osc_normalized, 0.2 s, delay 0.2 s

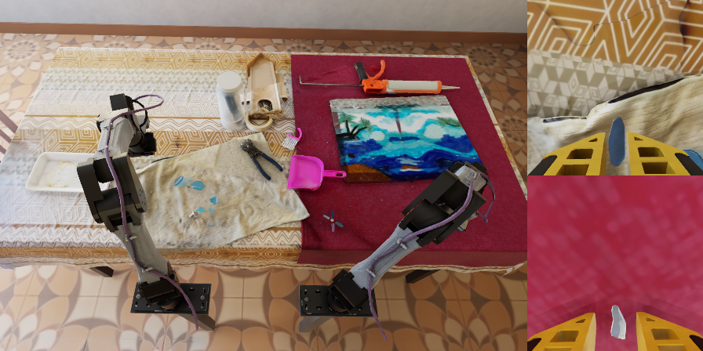R 261 -537 14, 0 0 -100, -84 54 0, 22. L 427 358 99, 29 5 -96, 17 -99 -1, 9. Camera -148 -16 955, 50 0 -87, 1 -100 1

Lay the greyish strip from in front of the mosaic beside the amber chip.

[-0.002, -0.001, 0.004, 0.000, 0.000, 0.000, 0.54, -0.035, -0.352, -0.034, -0.004, 0.038, -0.204, 1.00]
